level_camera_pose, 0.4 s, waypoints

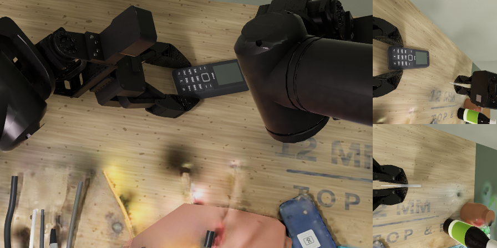R 312 814 387, 53 85 -2, -7 2 -100, 6. L 78 840 431, 79 58 22, 22 6 -97, 52. Camera 853, 8 92 40, 100 -9 0
R578703347553585498493502400006 L520710358579558522522506403052

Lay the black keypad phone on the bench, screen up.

R579707346554584497493501400000 L519711358578558521522506403046
